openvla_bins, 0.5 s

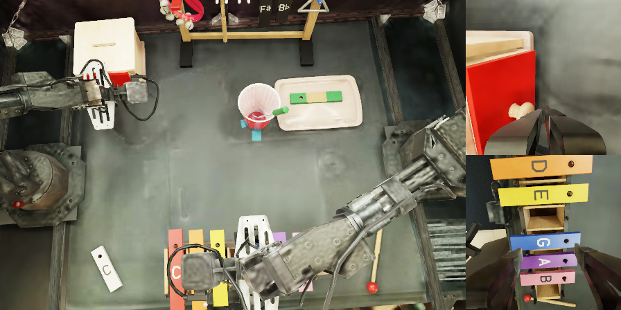R 25 192 599, -16 29 94, -7 -96 29, 59. L -310 -149 885, -4 -15 99, 10 98 15, 2. Camera 854, -1 -28 -96

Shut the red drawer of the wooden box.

128 128 128 128 128 128 255 127 117 129 128 128 128 5
